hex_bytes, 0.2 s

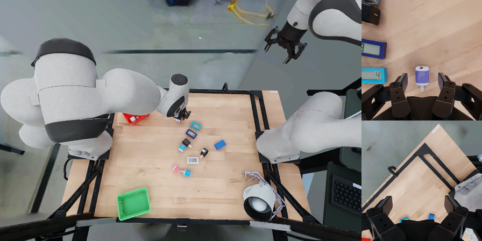R 414 532 547, 0 100 0, 70 0 -72, 85. L 1 873 424, -1 100 -2, -91 0 41, 52. Camera 930, 2 91 41, 100 -2 0

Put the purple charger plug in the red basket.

8008008008008008000037F97FF8537FE804809631
